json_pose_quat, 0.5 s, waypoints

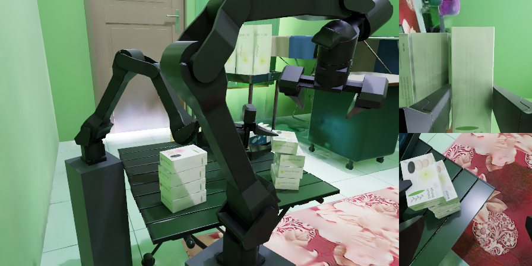R 261 -313 237, 55 25 -80, 30 -95 -9, 86. L 301 -172 118, 71 -70 -7, 5 -5 100, 30. Camera -328 -551 373, 65 69 -31, 73 -69 0
{"right": {"position": [0.261, -0.313, 0.237], "rotation": [0.089, -0.940, -0.132, -0.303], "gripper": 0.086}, "left": {"position": [0.301, -0.172, 0.118], "rotation": [0.628, 0.675, 0.283, 0.266], "gripper": 0.030}}

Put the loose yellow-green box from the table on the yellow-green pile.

{"right": {"position": [0.261, -0.314, 0.237]}, "left": {"position": [0.301, -0.172, 0.119], "rotation": [0.626, 0.676, 0.283, 0.266], "gripper": 0.058}}
